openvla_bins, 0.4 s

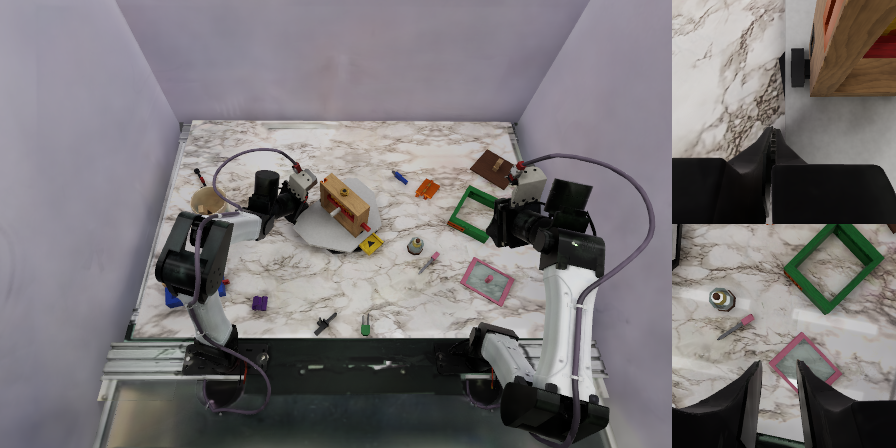R 356 7 819, -17 -29 94, 97 -20 12, 29. L -87 -55 1070, 61 -28 74, 69 65 -32, 0. Camera 951, 1 -50 -87

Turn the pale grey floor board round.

128 128 128 128 128 128 91 129 169 105 129 118 107 0
